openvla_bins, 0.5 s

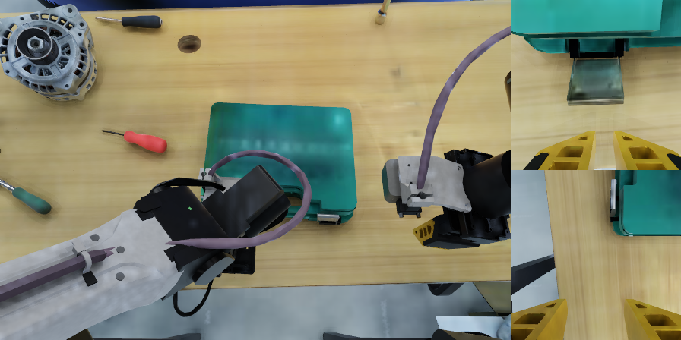R 211 56 439, -32 37 87, 5 -91 41, 37. L -48 120 534, 3 23 97, 100 5 -4, 11. Camera 578, -1 -40 -92

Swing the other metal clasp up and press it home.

128 128 128 128 128 128 103 129 110 132 127 128 127 24
